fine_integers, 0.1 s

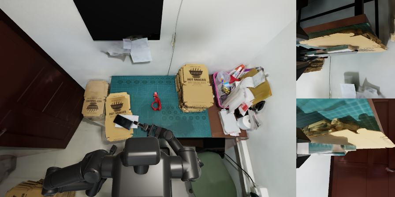R 294 78 57, 42 90 -11, 1 12 99, 14. L 100 237 68, 91 -39 -13, 13 -4 99, 40. Camera 65 -36 1237, 36 1 -93, 0 -100 -1
29359,7837,5708,4115,20891,18583,1401,10006,23733,6818,14737,9926,8515,4016

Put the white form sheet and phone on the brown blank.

29346,7943,5908,4129,20837,18648,0,10012,23734,6814,14718,9911,8528,3998
